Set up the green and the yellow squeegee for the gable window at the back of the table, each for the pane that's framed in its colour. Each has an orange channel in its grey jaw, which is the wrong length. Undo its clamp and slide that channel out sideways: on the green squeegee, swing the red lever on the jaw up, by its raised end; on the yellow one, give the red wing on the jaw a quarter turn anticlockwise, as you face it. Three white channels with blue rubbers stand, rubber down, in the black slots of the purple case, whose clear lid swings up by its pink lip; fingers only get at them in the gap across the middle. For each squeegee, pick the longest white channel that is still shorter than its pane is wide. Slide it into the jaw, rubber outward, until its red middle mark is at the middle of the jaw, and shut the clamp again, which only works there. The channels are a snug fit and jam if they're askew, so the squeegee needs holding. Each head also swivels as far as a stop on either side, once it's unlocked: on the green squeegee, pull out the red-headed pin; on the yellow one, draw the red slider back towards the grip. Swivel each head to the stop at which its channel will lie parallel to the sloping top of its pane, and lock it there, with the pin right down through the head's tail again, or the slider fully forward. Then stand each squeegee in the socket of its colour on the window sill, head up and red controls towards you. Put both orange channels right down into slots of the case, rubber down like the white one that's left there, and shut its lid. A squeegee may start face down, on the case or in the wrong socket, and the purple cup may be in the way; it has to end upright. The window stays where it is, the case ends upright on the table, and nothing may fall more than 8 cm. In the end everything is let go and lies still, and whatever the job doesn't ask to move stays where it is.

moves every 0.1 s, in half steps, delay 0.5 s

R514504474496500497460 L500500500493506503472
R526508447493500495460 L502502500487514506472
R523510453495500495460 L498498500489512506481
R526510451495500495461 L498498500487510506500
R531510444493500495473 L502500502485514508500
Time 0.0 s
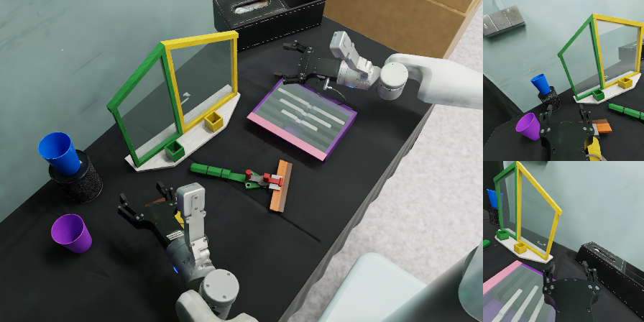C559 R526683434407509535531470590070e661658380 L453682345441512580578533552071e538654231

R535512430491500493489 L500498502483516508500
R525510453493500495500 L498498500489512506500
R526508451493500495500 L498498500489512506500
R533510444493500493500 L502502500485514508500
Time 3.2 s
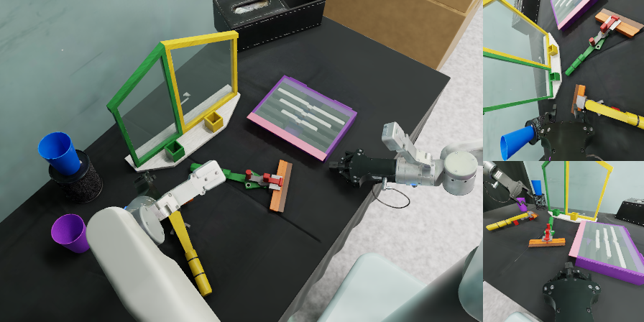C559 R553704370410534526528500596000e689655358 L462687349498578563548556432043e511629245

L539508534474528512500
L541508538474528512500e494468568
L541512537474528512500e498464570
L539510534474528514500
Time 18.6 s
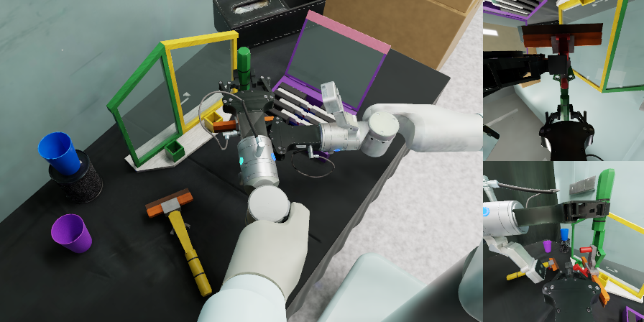C559 R507668366400499496496501600000e653665369 L504638382487492599401500487022e501599254

R503488531505494468500
R503488533505496468500
R504490529504496470500
R501486518503496482500
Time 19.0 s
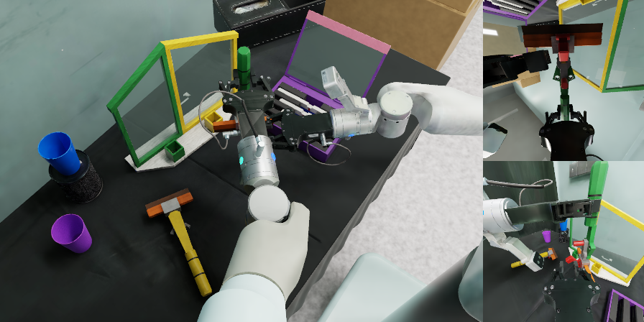C559 R512670371403522493494502600026e655662375 L504638382487492599401500487022e501599254

R500488516502496486500
R504500517503498482500
R503496519503498480500
R502496512502498484500
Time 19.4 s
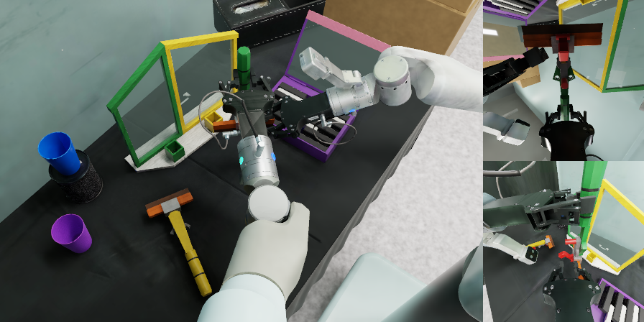C559 R513670376412546491490502600026e650659382 L504638382487492599401500487022e501599254

R500494512502498486500
R502500510500496484500
R500496510500496486500e479470531
R499496506501498494500e490480523
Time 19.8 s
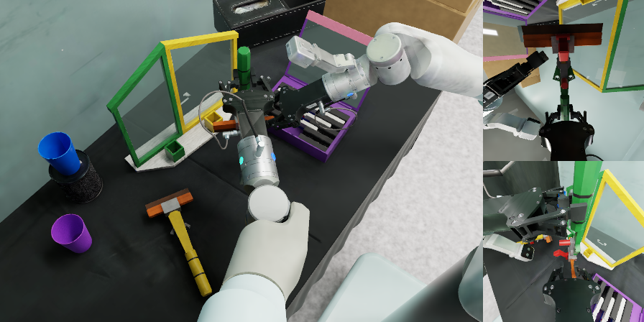C559 R514670379418557490489501599026e644656386 L504638382487492599401500487022e501599254

R501498508
hold
hold
hold
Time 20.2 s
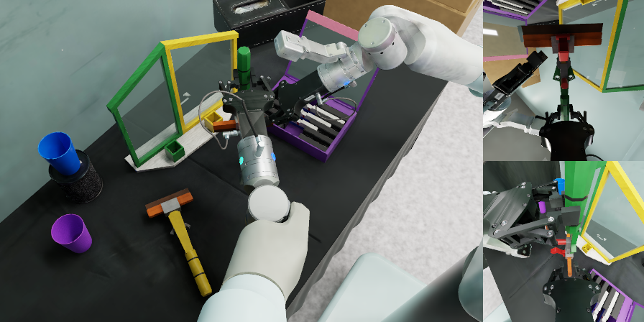C559 R514669381425565488487503599026e640652390 L504638382487492599401500487022e501599254

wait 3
R494510499500502498500
R490518500
R488524496
R488522496
R495514495500500498482e497492508
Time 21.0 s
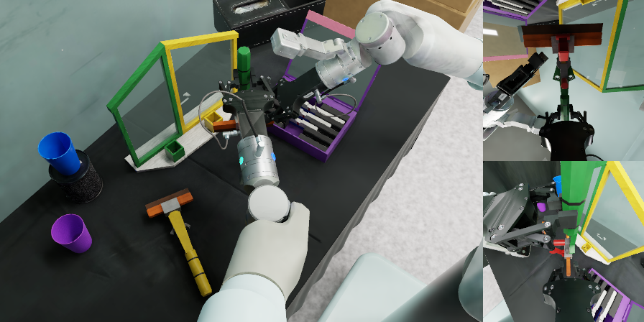C559 R514669382425565489487501599026e639651392 L504638382487492599401500487022e501599254

R498504498500500498482e499490510
R499498504502500500489
hold
hold
